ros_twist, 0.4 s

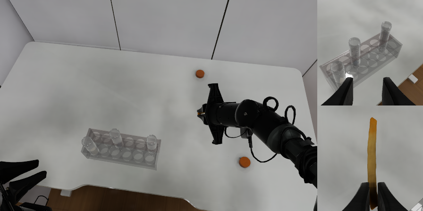R 351 -137 144, 42 38 -82, -84 -18 -51, 7. L 100 218 273, 64 -57 -51, -65 -76 2, 25. Camera 19 -49 749, 49 6 -87, 13 -99 0

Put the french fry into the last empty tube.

right_twist: {linear: {x: -0.129, y: 0.207, z: 0.120}, angular: {x: 0.79, y: 0.76, z: -0.17}}
right_gripper: {position: 0.003}
left_twist: {linear: {x: 0.000, y: 0.000, z: 0.000}, angular: {x: 0.00, y: 0.00, z: 0.00}}
left_gripper: {position: 0.026}
